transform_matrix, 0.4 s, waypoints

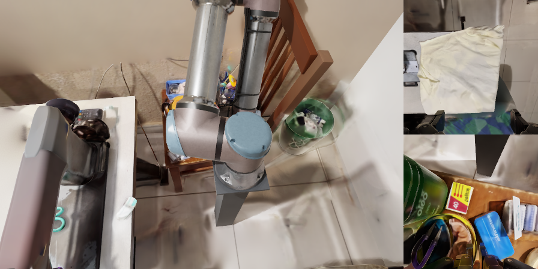R 41 -570 -226, -7 -2 -100, 96 29 -7, 11. L 376 337 413, 46 1 -89, 2 100 3, 87. Camera 142 14 765, -4 -49 -87, -99 10 -1
right matrix: -0.286 0.956 -0.067 0.041 0.958 0.286 -0.020 -0.570 0.000 -0.070 -0.998 -0.226; gripper: 0.011
left matrix: -0.888 0.022 0.460 0.376 0.031 0.999 0.012 0.337 -0.459 0.025 -0.888 0.413; gripper: 0.087

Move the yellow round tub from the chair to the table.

right matrix: -0.288 0.955 -0.067 0.039 0.958 0.287 -0.023 -0.572 -0.003 -0.071 -0.997 -0.256
